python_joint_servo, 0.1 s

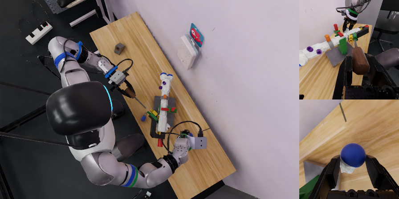R joints -47 -31 39 41 103 39 -34, 346 -113 53, 37 20 -91, -29 -90 -32, 45. L joints 16 73 -34 -12 -36 -33 -25, 156 127 172, 48 -81 -34, -87 -50 -3, 22. Camera 148 -161 1067, 8 26 -96, 95 -30 0
right.servo_j([-0.815, -0.538, 0.678, 0.717, 1.797, 0.684, -0.586])
right.gripper.move(0.045)
left.servo_j([0.275, 1.266, -0.591, -0.205, -0.631, -0.581, -0.443])
left.gripper.move(0.022)

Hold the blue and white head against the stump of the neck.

right.servo_j([-0.741, -0.461, 0.152, 0.800, 1.968, 1.029, -0.956])
right.gripper.move(0.000)
left.gripper.move(0.000)
